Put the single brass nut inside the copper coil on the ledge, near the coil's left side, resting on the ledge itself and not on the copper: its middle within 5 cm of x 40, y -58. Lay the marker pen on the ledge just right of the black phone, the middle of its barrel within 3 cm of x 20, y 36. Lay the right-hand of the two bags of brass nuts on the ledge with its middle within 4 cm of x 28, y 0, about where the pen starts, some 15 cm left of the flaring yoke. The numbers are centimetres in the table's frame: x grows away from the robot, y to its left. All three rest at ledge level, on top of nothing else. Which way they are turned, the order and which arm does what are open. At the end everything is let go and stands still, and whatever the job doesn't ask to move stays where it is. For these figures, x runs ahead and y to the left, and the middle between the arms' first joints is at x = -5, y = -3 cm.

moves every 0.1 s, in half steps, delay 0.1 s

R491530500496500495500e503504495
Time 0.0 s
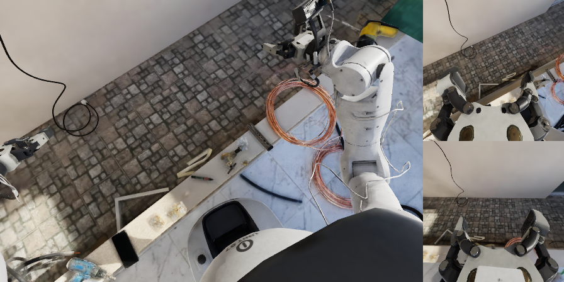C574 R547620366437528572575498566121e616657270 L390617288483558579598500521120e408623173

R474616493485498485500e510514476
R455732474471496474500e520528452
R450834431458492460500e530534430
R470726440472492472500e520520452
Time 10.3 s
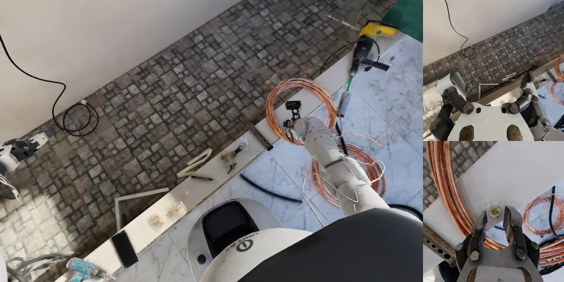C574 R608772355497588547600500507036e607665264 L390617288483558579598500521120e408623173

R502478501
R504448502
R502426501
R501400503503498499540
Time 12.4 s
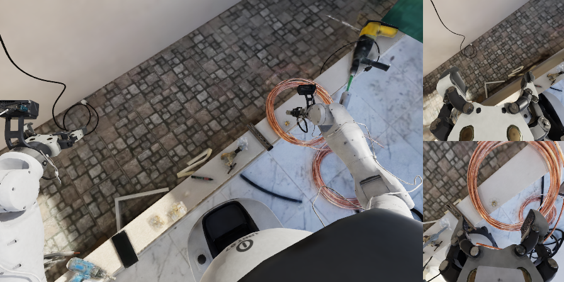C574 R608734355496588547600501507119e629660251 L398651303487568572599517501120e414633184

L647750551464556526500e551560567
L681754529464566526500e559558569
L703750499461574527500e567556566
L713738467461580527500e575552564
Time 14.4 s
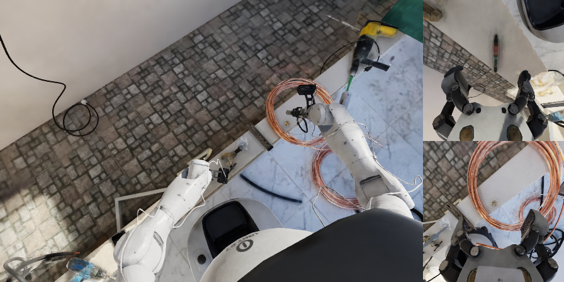C574 R608734355496588547600501507119e629660251 L489760278503600509486510401089e454656214

L499536497500500496460e515492519
L496534498499500497460e515490519
L491528500500502500464
L497522501500502500479
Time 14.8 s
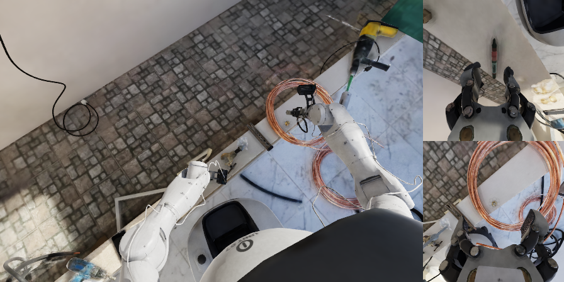C574 R608734355496588547600501507119e629660251 L489767277506599509486510401035e457655217

L498520499500500500491
L501516498
L499516497
L501516498
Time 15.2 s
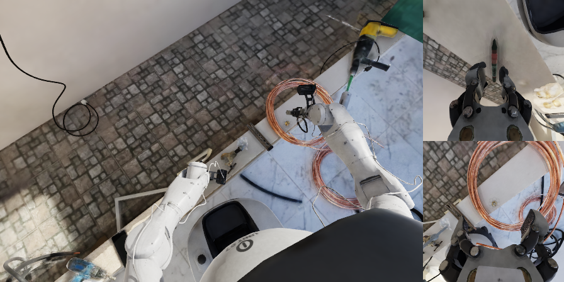C574 R608734355496588547600501507119e629660251 L489770277506599509486510401026e460656218

L501514498
L499514497e515496510
L499514497e517496511
L497508501499502502474
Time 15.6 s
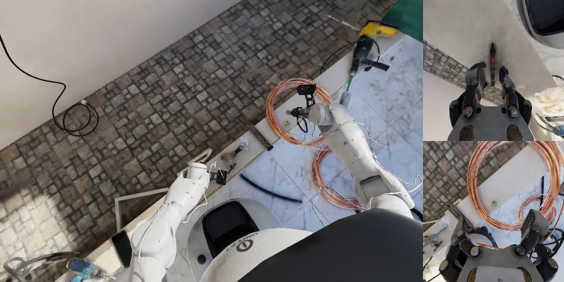C574 R608734355496588547600501507119e629660251 L489773277507599509486510401026e463656219

L499502502500500500474
L500500500500500500486
L500500500500500500490
L497500501500500500490
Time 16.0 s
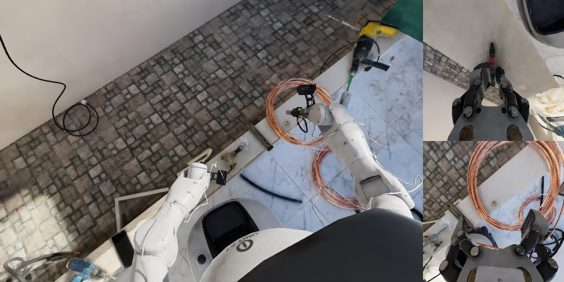C574 R608734355496588547600501507119e629660251 L489773277507599509486510401011e463655219

L497500501500500500490
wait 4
L498490499
L497478496
L491454491
L485434485
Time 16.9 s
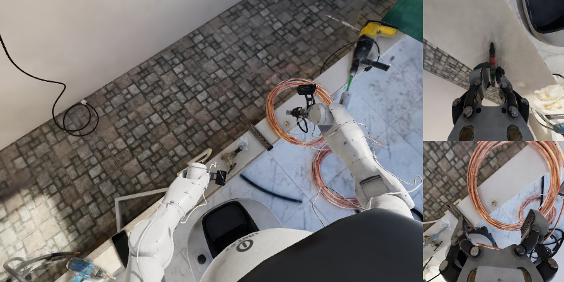C574 R608734355496588547600501507119e629660251 L487767275506599508486509401011e454653217

L473438479501504498490
L467450472501506498490e422466482
L457468462500506500490e430466482
L449480460502508501490
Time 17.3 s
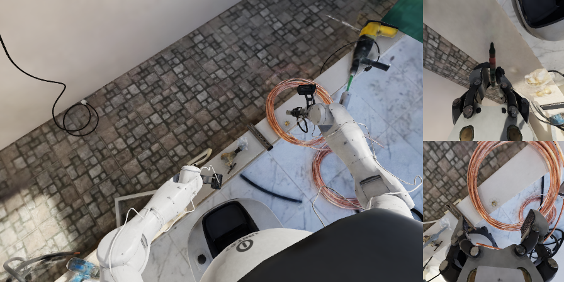C574 R608734355496588547600501507119e629660251 L481759270507599509483510402011e441649213

L447492454500508500490
L449498455500508500490
L449500455500508500490
L447500454500508500490e457468478
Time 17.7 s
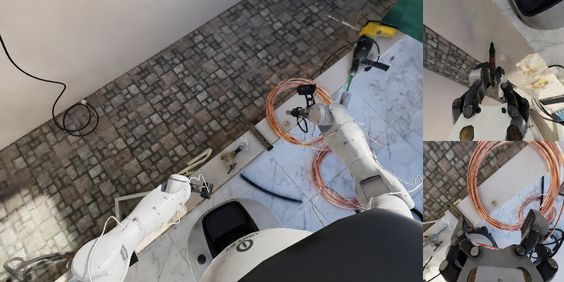C574 R608734355496588547600501507119e629660251 L470758261507599508478510403011e430644207

L447498454500508500490e460466482
L445498454499510502490
L447500454499510502490
L449500455500508500490
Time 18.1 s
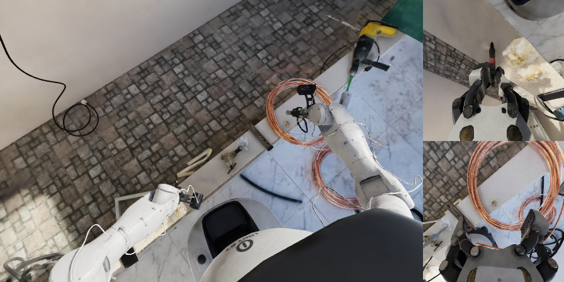C574 R608734355496588547600501507119e629660251 L458758250508599508471510405011e422638201

L447498454500508500490
L445498454500508500490
L447500454500508500490
L448500453500510500490
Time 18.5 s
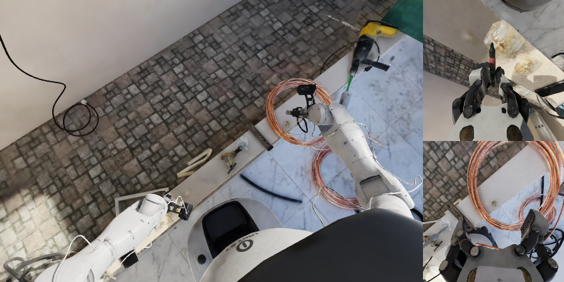C574 R608734355496588547600501507119e629660251 L447758241508599507464510407011e417633195

L448500453500508500490
L447500454500508500490
L447500454499508502490
L447498454499506502490
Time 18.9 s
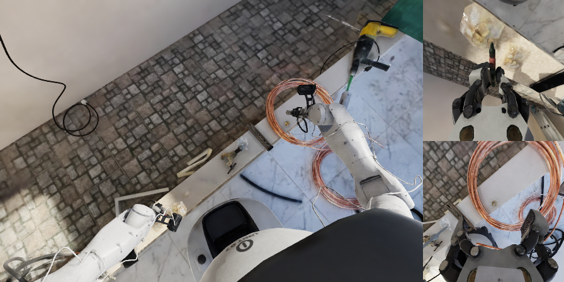C574 R608734355496588547600501507119e629660251 L438758233508599507459510409011e413629190

L450498454500506500490
L448500453500506500490
L446504452500506500490
L444506455500506500490
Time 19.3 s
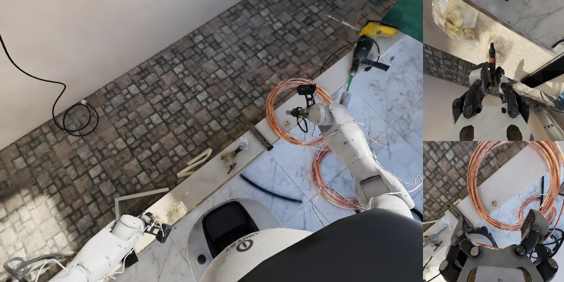C574 R608734355496588547600501507119e629660251 L428758224509599507455510411011e410626185

L450514458
L454522463
L466528469
L475530474
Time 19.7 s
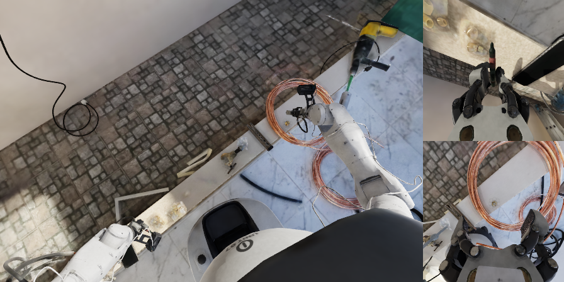C574 R608734355496588547600501507119e629660251 L418762217509599507454510412011e410626182

L486530484
L493528487
L496524491
L498520495
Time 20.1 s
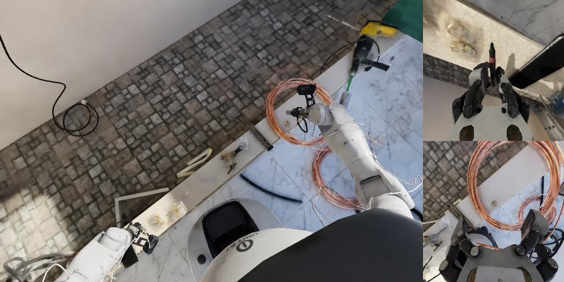C574 R608734355496588547600501507119e629660251 L416767214509599507454510412011e411630183

L499518497
L501516498
L503514499
L504514502
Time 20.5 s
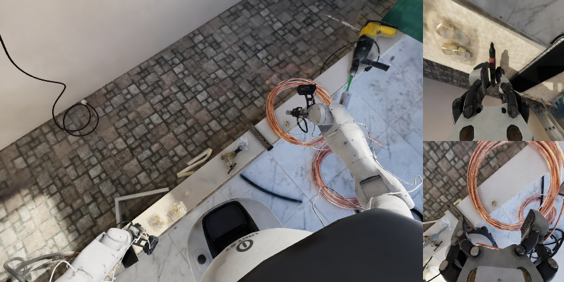C574 R608734355496588547600501507119e629660251 L415770213509599506453510412011e413632184

L504514502
L502514501
L502510501
L504504502
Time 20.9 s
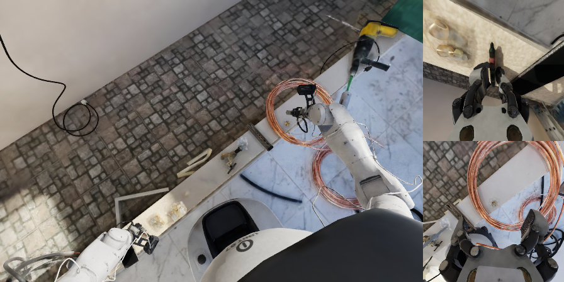C574 R608734355496588547600501507119e629660251 L415773213509599506453510412011e414634184

L505500503
L505500503
L504500502
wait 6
L499500502500500500518
L499500502500500500518
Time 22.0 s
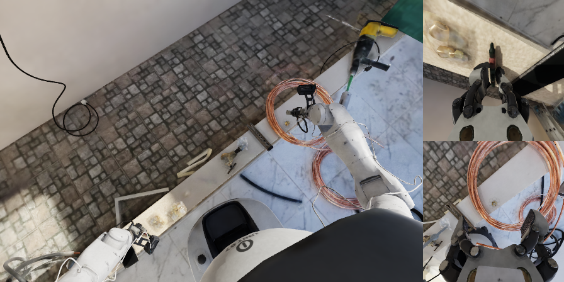C574 R608734355496588547600501507119e629660251 L415773213509599506454510412013e414634185

L500500500499500502514
hold
L502488501
L499478502
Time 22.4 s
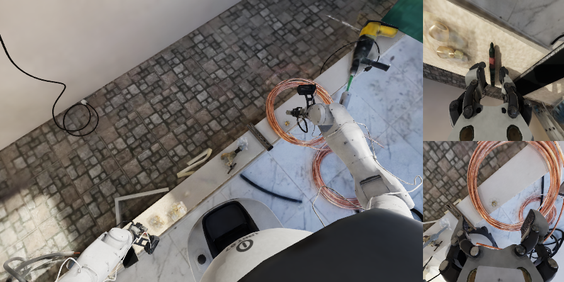C574 R608734355496588547600501507119e629660251 L416772214509599506454510412027e413633184

L503452504500494500500
L509432505498490499500
L527436518499480497540
L541450530499472497540
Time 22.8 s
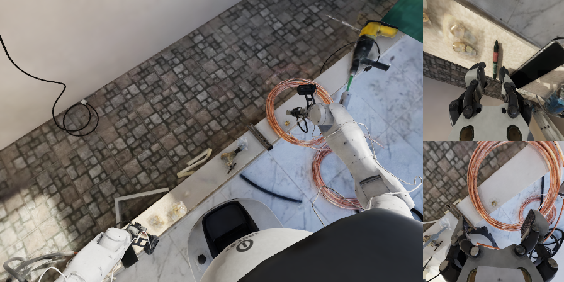C574 R608734355496588547600501507119e629660251 L418761215509599506462509408040e410627181

L555470537498468495540
L558484539497466494535
L559496535497466494523
L561500534497466494510
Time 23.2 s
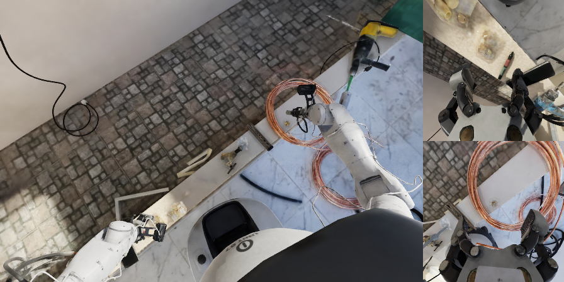C574 R608734355496588547600501507119e629660251 L429757223512599506487508401092e410626180

L558502532497466494500
L559502533497466494500
L558502532496466495500
L558502532496468495500
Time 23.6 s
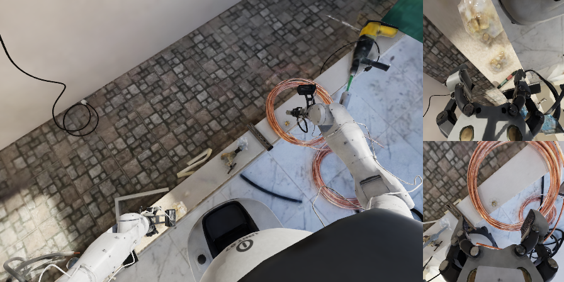C574 R608734355496588547600501507119e629660251 L440758229514599507514505401093e412631183

L551502528498474495500
L542502524499480497500
L532500517496484498500
L531500514497488496500
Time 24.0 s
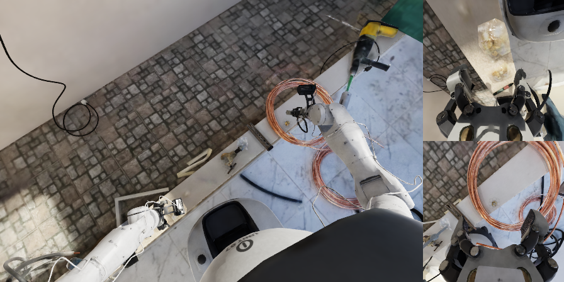C574 R608734355496588547600501507119e629660251 L449758234515599508531503405093e415635185

L523500512499492497500
L518502509500492500500
L513502509500494500500
L515500506498496499500
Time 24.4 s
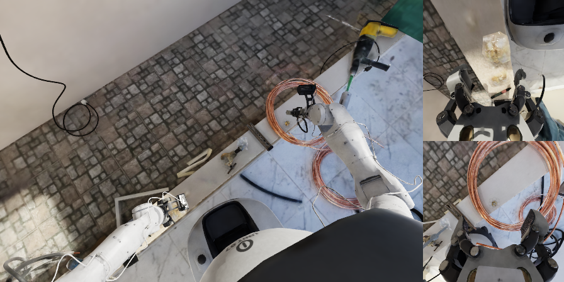C574 R608734355496588547600501507119e629660251 L453758237516598508537502407093e416637187

L512500506498496499500
L512500506500496500500
L511502506500496500500
L513502505498496499500
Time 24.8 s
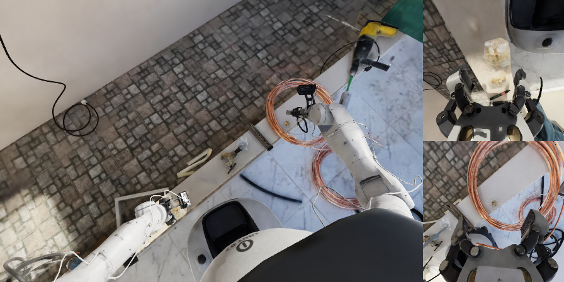C574 R608734355496588547600501507119e629660251 L456758239516598509540502409093e417638188

L508500502
hold
hold
hold
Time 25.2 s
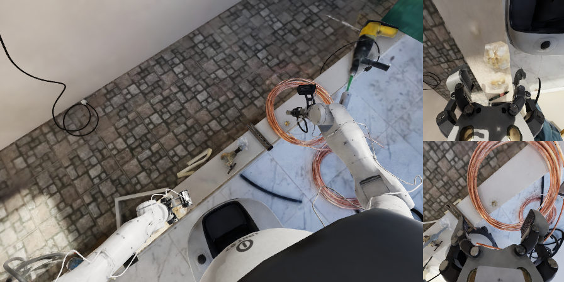C574 R608734355496588547600501507119e629660251 L456758239516598509541501409093e417639189

L499510497
L501520498
L502532496
L501538494
L499536493
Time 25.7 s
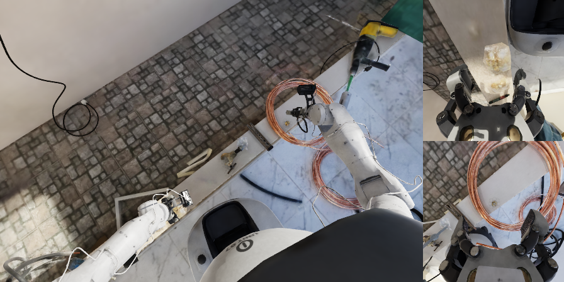C574 R608734355496588547600501507119e629660251 L457763239516598509541501409093e419641190

L498530495
L500524496500502500500
L500522496
L500518496
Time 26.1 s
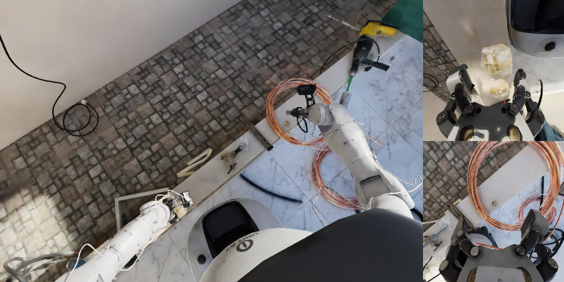C574 R608734355496588547600501507119e629660251 L457768238516598509541501409093e422644191

L500516496
L500516496
L500516496
L500516496
